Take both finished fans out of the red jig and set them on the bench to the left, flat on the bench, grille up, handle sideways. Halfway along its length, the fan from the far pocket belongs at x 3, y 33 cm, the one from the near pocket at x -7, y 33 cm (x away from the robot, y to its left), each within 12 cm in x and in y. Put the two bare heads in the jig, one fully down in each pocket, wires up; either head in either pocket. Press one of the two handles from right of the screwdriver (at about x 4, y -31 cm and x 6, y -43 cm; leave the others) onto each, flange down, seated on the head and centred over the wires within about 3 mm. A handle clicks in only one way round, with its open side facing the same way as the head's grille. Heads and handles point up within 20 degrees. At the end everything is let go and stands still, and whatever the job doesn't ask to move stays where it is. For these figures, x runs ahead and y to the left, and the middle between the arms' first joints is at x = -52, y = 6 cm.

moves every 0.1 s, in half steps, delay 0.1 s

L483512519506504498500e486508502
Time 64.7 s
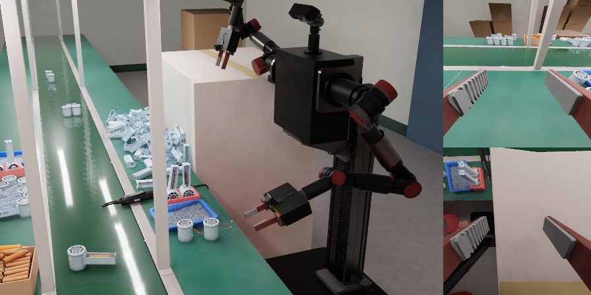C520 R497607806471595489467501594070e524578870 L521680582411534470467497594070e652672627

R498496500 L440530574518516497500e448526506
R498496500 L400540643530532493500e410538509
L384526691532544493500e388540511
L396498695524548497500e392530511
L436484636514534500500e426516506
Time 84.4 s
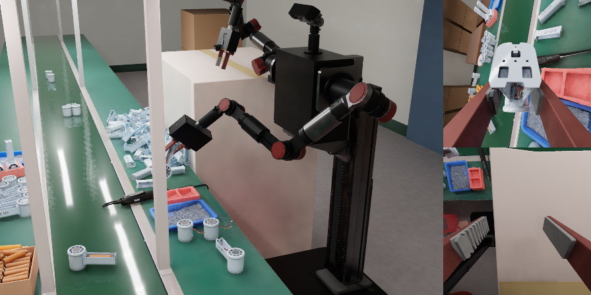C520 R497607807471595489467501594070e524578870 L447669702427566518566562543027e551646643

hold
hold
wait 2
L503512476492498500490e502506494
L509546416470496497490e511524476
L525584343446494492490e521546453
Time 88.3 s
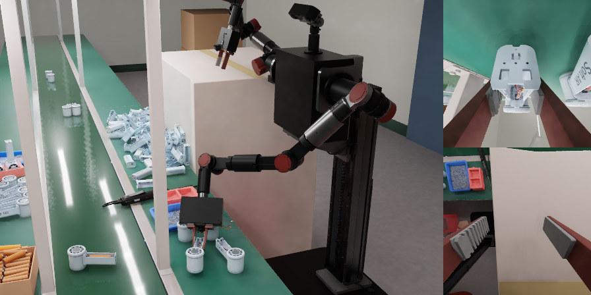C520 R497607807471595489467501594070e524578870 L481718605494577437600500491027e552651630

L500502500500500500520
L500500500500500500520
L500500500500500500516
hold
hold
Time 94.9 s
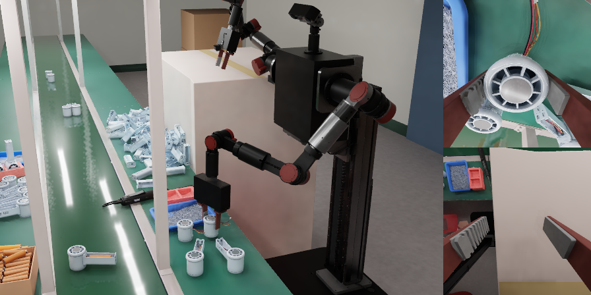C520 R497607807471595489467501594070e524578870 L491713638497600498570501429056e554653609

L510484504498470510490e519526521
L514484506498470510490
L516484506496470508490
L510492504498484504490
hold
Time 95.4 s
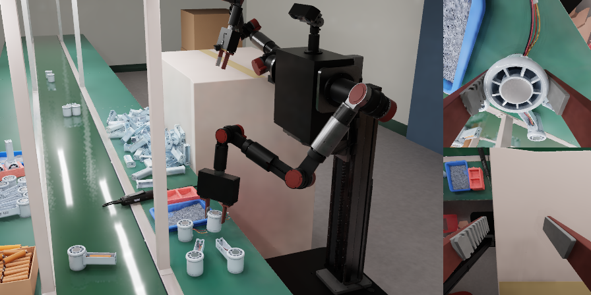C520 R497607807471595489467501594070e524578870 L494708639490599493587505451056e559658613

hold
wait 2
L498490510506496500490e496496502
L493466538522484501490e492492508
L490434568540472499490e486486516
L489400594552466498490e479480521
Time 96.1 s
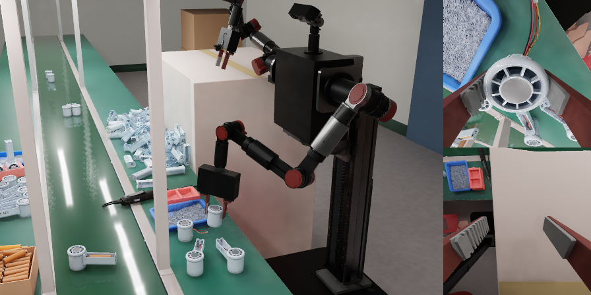C520 R497607807471595489467501594070e524578870 L493704645491599504591510460056e558658614

L489372604562464496490e477478525
L495352602566466494490e479476527
L501348588562472490490e479476527
L508360570554480490490e481478525
L511386548540486493490e487484520
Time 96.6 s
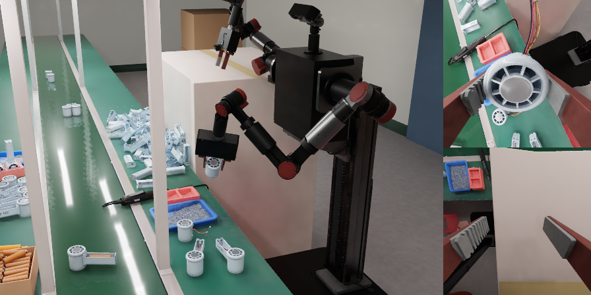C520 R497607807471595489467501594070e524578870 L492667670488583554599515500056e553652620

L507430526524492497490e492490512
L504474510508498498490e498496504
hold
hold
hold
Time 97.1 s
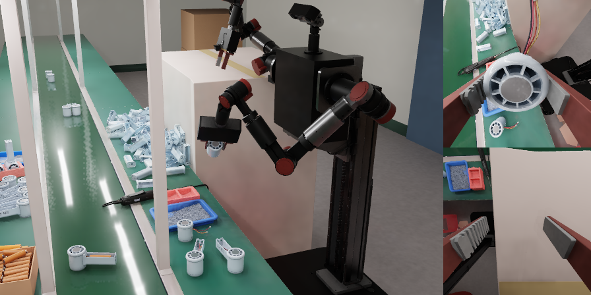C520 R497607807471595489467501594070e523577869 L493655675487574566599512507056e551650623

hold
R492500494500502502500e498496498
R475498479496510506500e492486492
R451494462492520510500e486474486
R432492444490526514500e479462477
R416492429487528520500e471454467
R405490415483528523500e465452461
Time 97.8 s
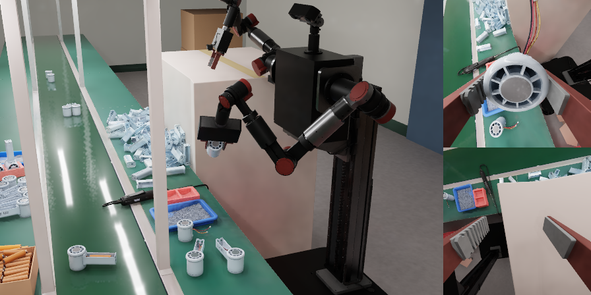C520 R485606796460591488483505598070e520571865 L493654675487574566599512507056e551650623

R401490403479524523500e459452453
R403494393477520523500e456454447
R412496383475514523500e454458443
R428498378473506521500e454466441
R446502380473500517500e456474443
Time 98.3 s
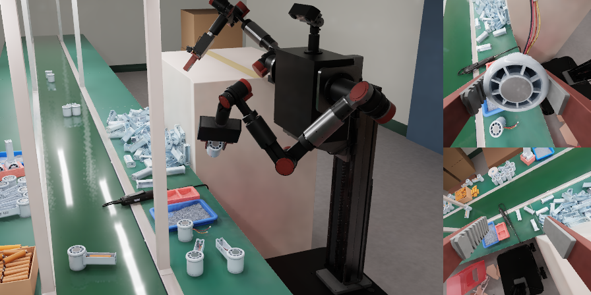C520 R459603768438576479500527596070e509559852 L493654675487574566599512507056e551650623

R461506389476496513500e462480447
R477510405480494509500e467486453
R488508428486494506500e475492463
R495504458492496502500e485494478
R500502484e494498492
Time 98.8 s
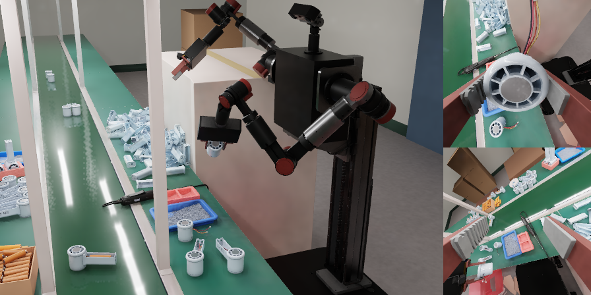C520 R452605743432564464494544589070e500555841 L493654675487574566599512507056e551650623

hold
hold
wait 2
R500506490e496498494
R501518462494496500500e485498478
R508538426488490496500e471498459
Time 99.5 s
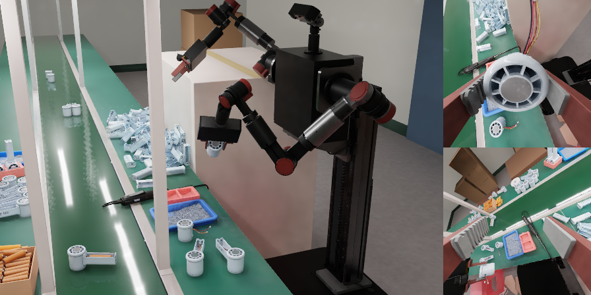C520 R451606740433564462494546588070e498555837 L493654675487574566599512507056e551650623

R523560397486484492500e460500437
R544578375484480488500e452504419
R570592366481474481500e449512408
R598600367481470475500e451522406
R620602380483468471500e455530405
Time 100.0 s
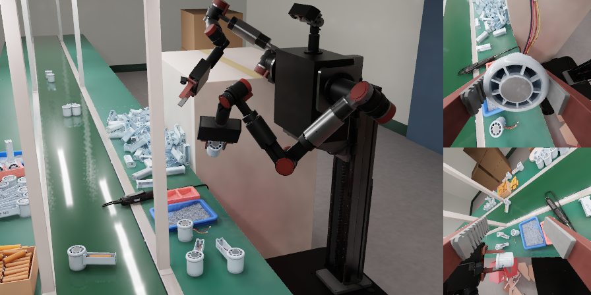C520 R463625709449563441486562577070e488556819 L493654675487574566599512507056e551650623

R633596398487468468500e463534409
R628580424491472470500e472534421
R608558449493478476500e480528441
R567534472496486484500e489518464
R524514491500496494500e496506486
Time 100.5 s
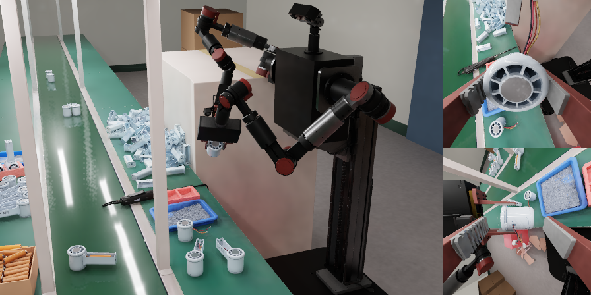C520 R494645687482564425487574566070e479563800 L493654675487574566599512507056e551650623

R504502498
hold
hold
hold
R500504496
R498508494
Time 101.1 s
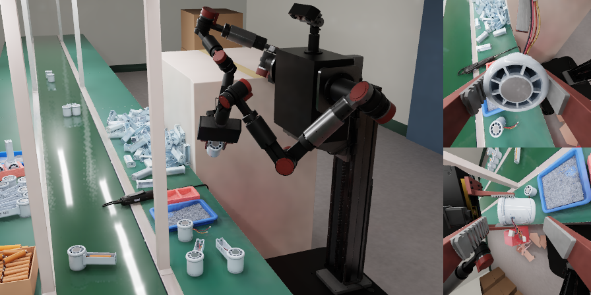C520 R495646686484565425487574566070e479564798 L493654675487574566599512507056e551650623

R498508494500498498500
R500506494
R500506494
R498506494
R498504494502498500500
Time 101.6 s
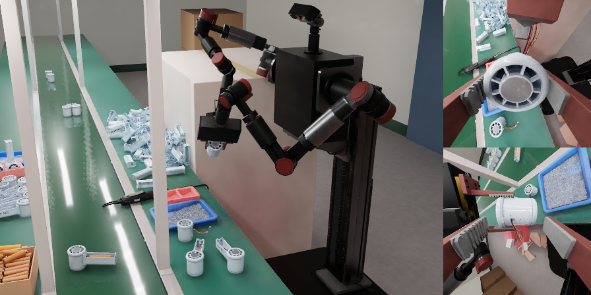C520 R495648684485565425488574566070e478566797 L493654675487574566599512507056e551650623

R500504494
R500504496
R500504496
hold
R500502498
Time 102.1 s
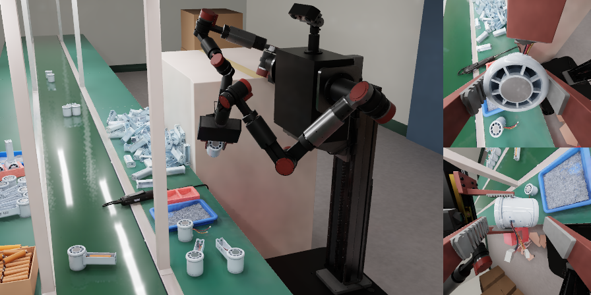C520 R495649683486565426487573567070e478566795 L493654675487574566599512507056e551650623

R498502496
R498504496502500498500
R500504498
R500502498
R498502496
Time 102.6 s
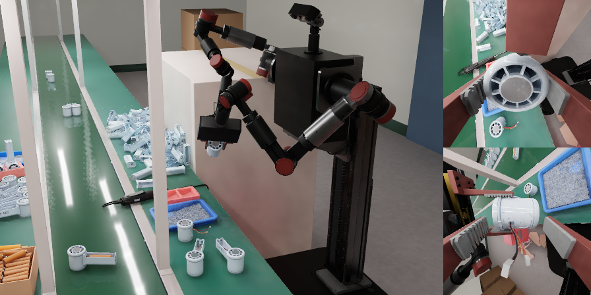C520 R495650682486566426488573567070e478566794 L493654675487574566599512507056e551650623

R500504496
R500504496
R500504496500498500500
hold
hold
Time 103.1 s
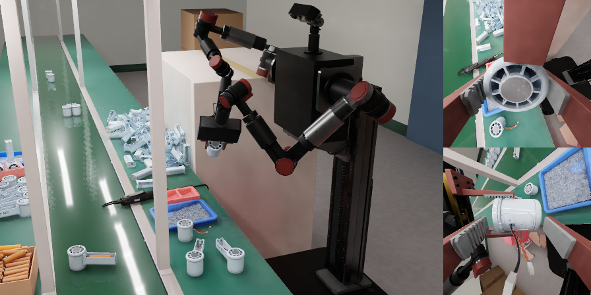C520 R494650681486566426487573567070e478567793 L493654675487574566599512507056e551650623

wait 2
R498508494500502502500
R498516486500504504500
R498516484
R498514484
R498510488
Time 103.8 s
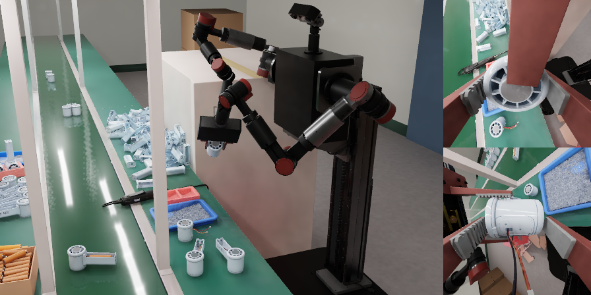C520 R494653679484566426487573567070e477569789 L493654675487574566599512507056e551650623

R498508492
R498504496500500500460
R500500500500500500460
R500500500500500500460
R500500500500500500460
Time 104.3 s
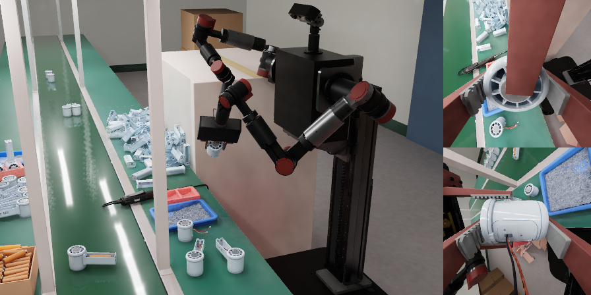C520 R494655677484566426487573567064e477571788 L493654675487574566599512507056e551650623

R500500500500500500460
L500500500500500500515
L500500500500500500515
L500500500500500500512
hold
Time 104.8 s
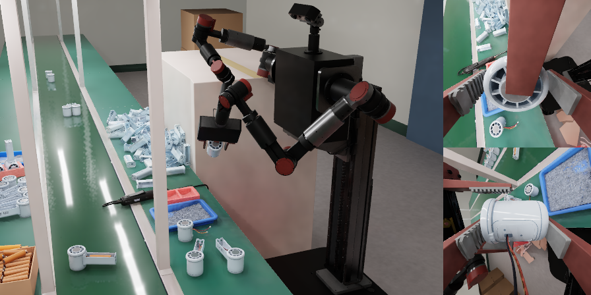C520 R494655677484566426487573567064e477571788 L493654675487574566599512507069e551650623

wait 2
R498494506 L496492496
R494486512 L494482492
R492484512 L494478490
R490484512 L494478490
R492486514 L494478492
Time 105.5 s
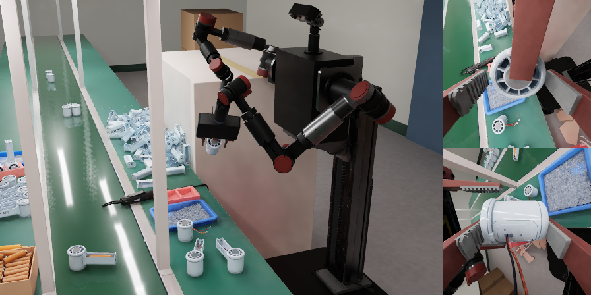C520 R493653679484566426487573568064e477569790 L492651674487574566599512507070e549647622

R492484512 L494478492
R492484512 L494478490
R492484512 L494478490
R492484512 L494480490
R492484514 L494480490
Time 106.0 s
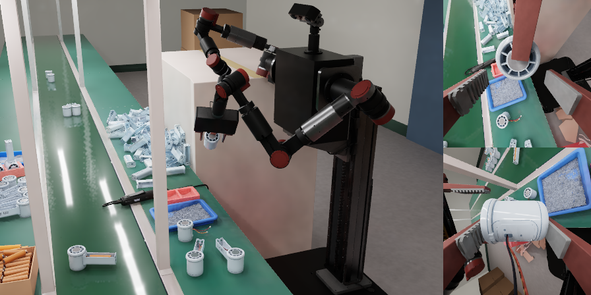C520 R491649683484566426487572568064e479565795 L491645671487574566599512507070e546643621

R496492508 L496488496
L498496500
hold
hold
R490502502500498506490e500500502
R462508507501492520490e504494504
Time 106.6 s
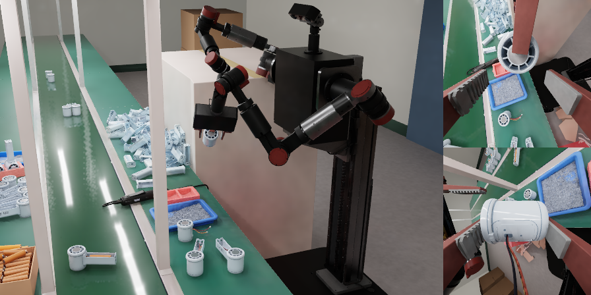C520 R489647684484566426487572568064e480562797 L490643671487574566599512507070e545641621

R431514516505484536490e508484506
R405518527508478550490e512478508
R389518541514472562490e516472510
R380518556522466569490e518470511
R382518570528462569490e520468511
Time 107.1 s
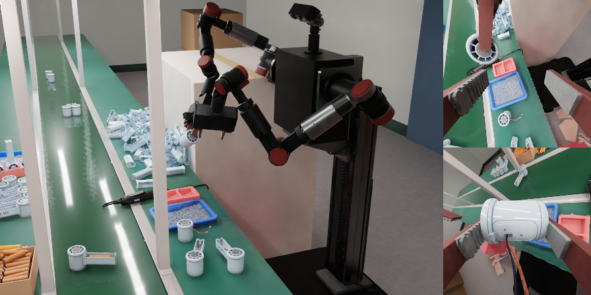C520 R466652692471562427444550566064e482558799 L490643671487574566599512507070e545641621

R387516583532462565490e520468511
R399514587536462559490e520472511
R417510582535468549490e518476509
R440506566527476535490e514482504
R465504541517486519490e508488502
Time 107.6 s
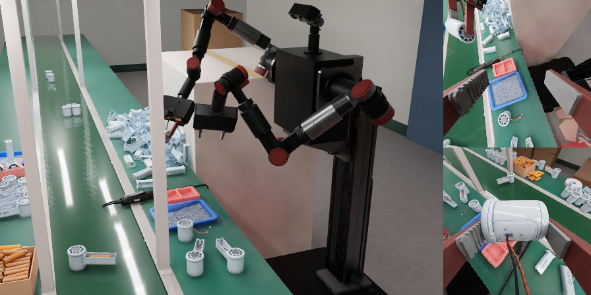C520 R440656714460565435412492546064e487551802 L490643671487574566599512507070e545641621

R488500514506496506490e504496500
hold
hold
hold
hold
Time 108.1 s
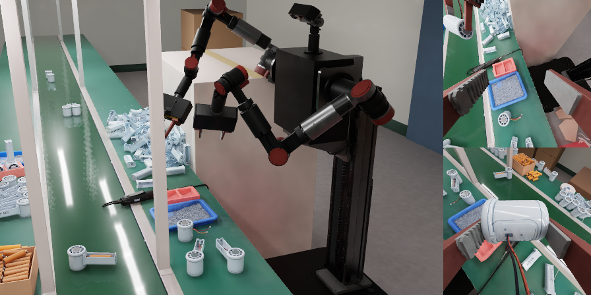C520 R437656717459566436410485542064e488550801 L490643671487574566599512507070e545641621

R502504496504494502490e498500492
R507520482514478510490e495506476
R515542468523458519490e487514452
R525562459533438523490e486522432
R533582457545420529490e487532414
R539596463551408536490e489540402
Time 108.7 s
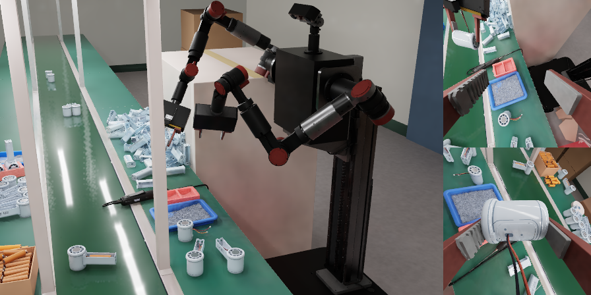C520 R440665709473573438406465500064e486553790 L490643671487574566599512507070e545641621

R543606473553400534490e495548394
R543608483557396532490e503556392
R534600493557396534490e511560394
R524584499555398532490e521560403
R510566498553406530490e525558411
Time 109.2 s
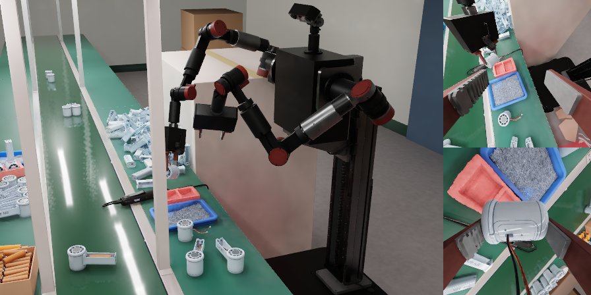C520 R449692704493595468469468411064e486566763 L490643671487574566599512507070e545641621

R502548496547418527490e528552425
R498530492537434521490e528542441
R496516490528452515490e523532457
R498508492516474508490e515518474
R500502496506492504490e506506490
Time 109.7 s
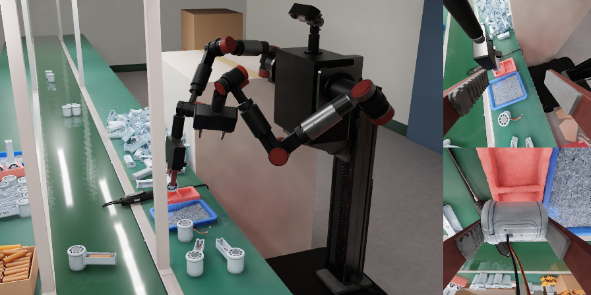C520 R449701703484599497533502406064e492578746 L490643671487574566599512507070e545641621

hold
hold
hold
hold
R502510500500500498490
R504520498
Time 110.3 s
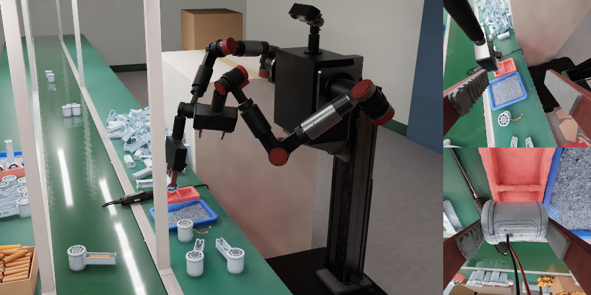C520 R449702703483599498536505407064e493579745 L490643671487574566599512507070e545641621

R502514498500500498490
R502512498498500496490
R500516500
R502516500500502498490
R502514500
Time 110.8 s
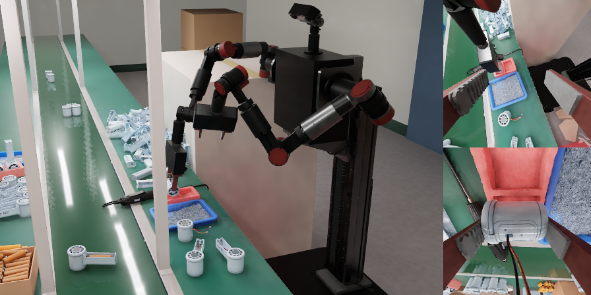C520 R450706702486599498535503407064e492583745 L490643671487574566599512507070e545641621

R500512500
R500512500
R500510500
R500506500
R500506500
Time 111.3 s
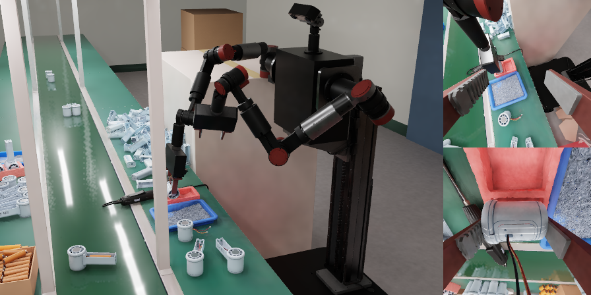C520 R450709703486599498535503406064e491585745 L490643671487574566599512507070e545641621

R500508500e492510506
R500508500e492510506
R500506500
R500506500
R500506500
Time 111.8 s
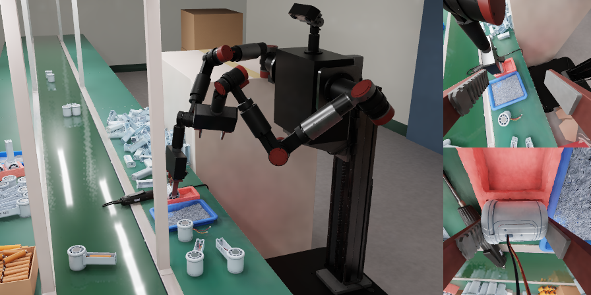C520 R450711702486599498535503407064e490587746 L490643671487574566599512507070e545641621

R500504500
R500504500
hold
R500504500
R500504500
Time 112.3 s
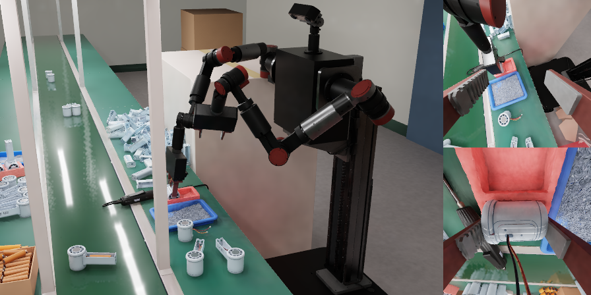C520 R450712702486599498535503406064e490588746 L490643671487574566599512507070e545641621

R500504500
R500504500
R500504500
R500506500
R500506500
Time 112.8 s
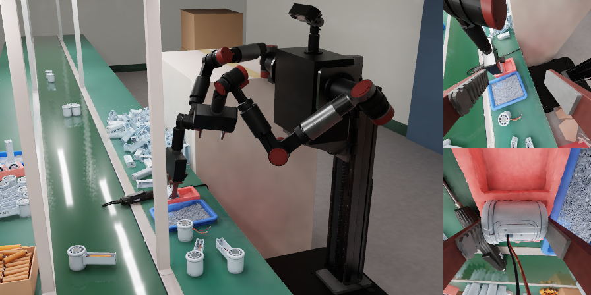C520 R450713702486599498535503406064e490589746 L490643671487574566599512507070e545641621

hold
hold
hold
hold
R500500500500500498514
R500500500500500498506
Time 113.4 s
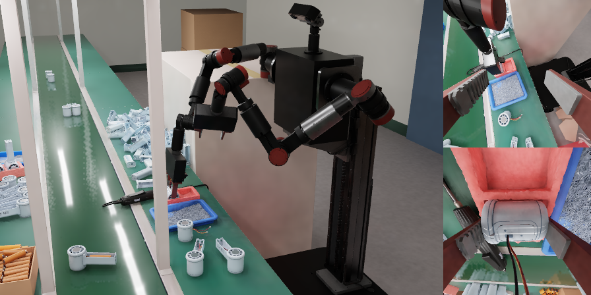C520 R450713702486599498535503407065e490589746 L490643671487574566599512507070e545641621

hold
hold
hold
hold
R500490500
R500480500
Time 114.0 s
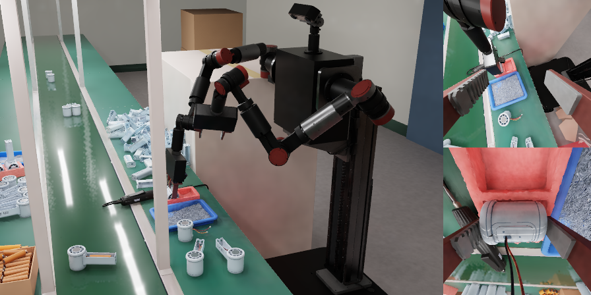C520 R450713702487599498536503407070e490589746 L490643671487574566599512507070e545641621

R500478500
R498478500
R498478500
R498476500
R500476500
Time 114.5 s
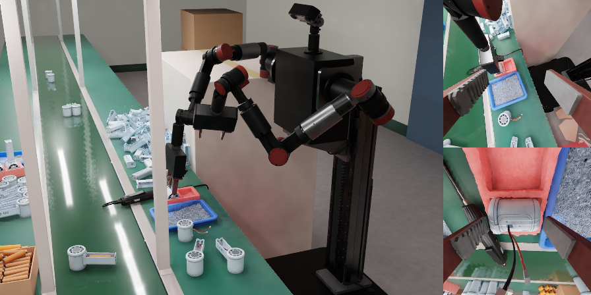C520 R450708702487599498535503407070e490585746 L490643671487574566599512507070e545641621

R498476500
R496478500
R496478500
R498488500
hold
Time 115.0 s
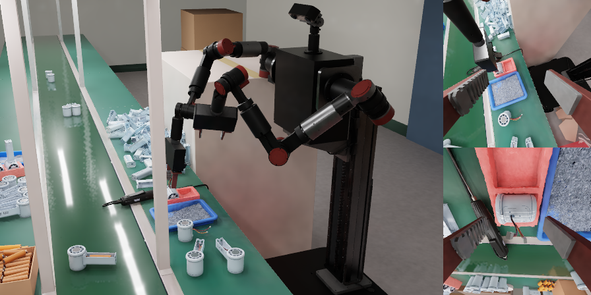C520 R450702702487599498535503407070e490581747 L490643671487574566599512507070e545641621

hold
hold
R486502512500502502500e496498506
R451508543498506510500e483496521
R416516579496508516500e471492541
R399522611495510518500e462494555
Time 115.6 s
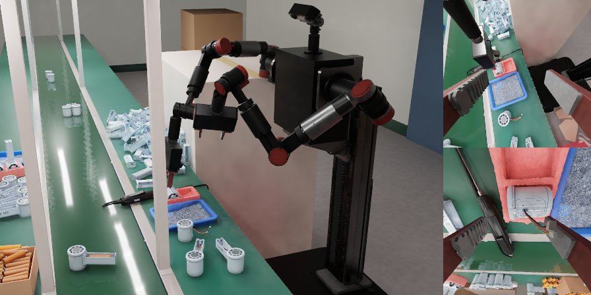C520 R443704709482598497533503406070e488580751 L490643671487574566599512507070e545641621

R402524633493512518500e460494565
R422524642494510512500e462492569
R448522632494508508500e468494565
R473518603494506504500e476496553
R488512564e487498534
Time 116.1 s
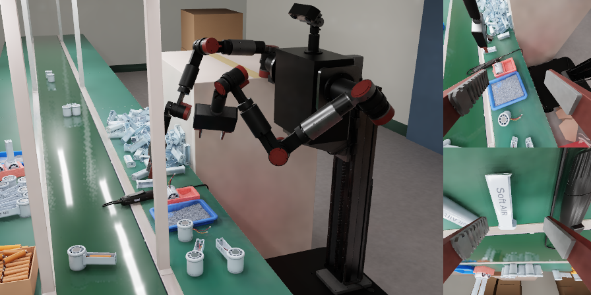C520 R423709743470595494523501403070e479579766 L490643671487574566599512507070e545641621

R495504526e496500512
R500500504
hold
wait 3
R496518496498500500500e498516494
R492548484496498502500e492546488
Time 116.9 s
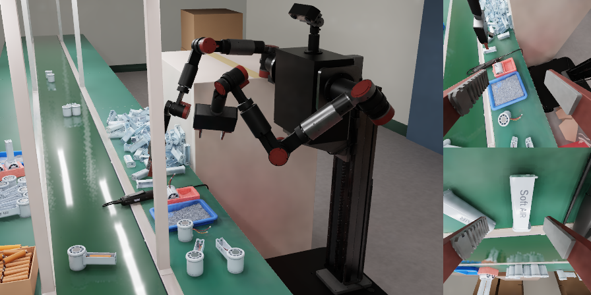C520 R421711748470595493523500403070e477579770 L490643671487574566599512507070e545641621

R495552482496496502500e492550488
R498526492e498524494
R500506498
hold
hold
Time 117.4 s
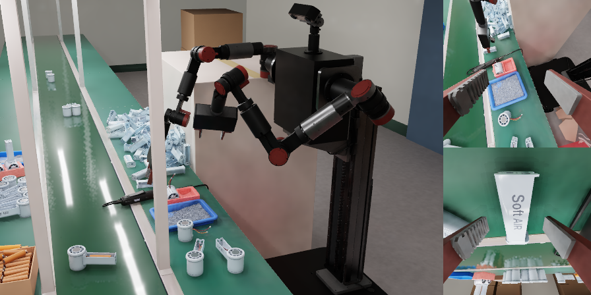C520 R420719746469595491525498403070e477586768 L490643671487574566599512507070e545641621

hold
R496508500500500502475
R492514498500500502475
R492518496500500502485
R494522498
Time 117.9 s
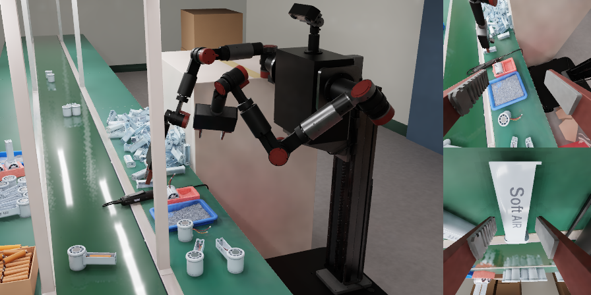C520 R419720745468594490524498403049e477588767 L490643671487574566599512507070e545641621

R496514500
R498508502
R498504500500500500460
R500502500500500500460
R500500500500500500464
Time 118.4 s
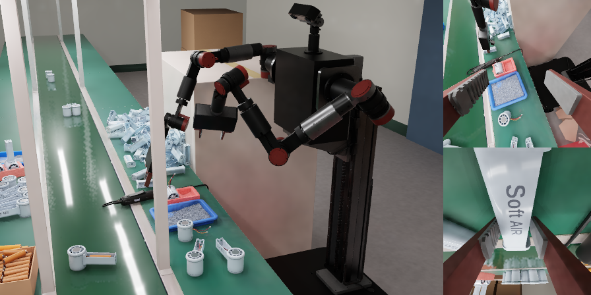C520 R418722745468594490524498403033e476591767 L490643671487574566599512507070e545641621

R500500500500500500470
R500502500500500498470
R500500500500500498470
R500490502
R500480502
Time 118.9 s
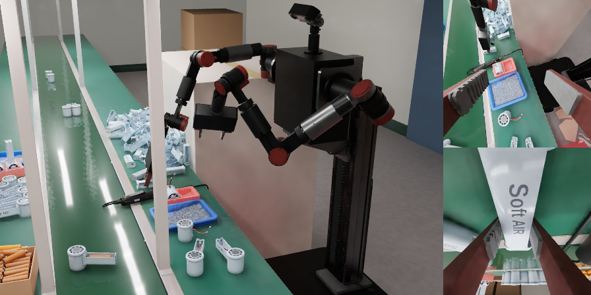C520 R418722745468594490525498403030e476591768 L490643671487574566599512507070e545641621

R500480502514496500490
R498480504528494501490
R500480502530494499490
R500482506530494499490
R498482510530494499490
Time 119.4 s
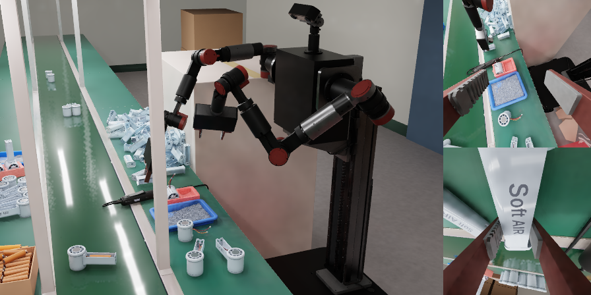C520 R417717747469595508529517406030e478590764 L490643671487574566599512507070e545641621

R496482510528492499490
R496482512528492499490
R496482514528494501490
R498492506516498500490
hold
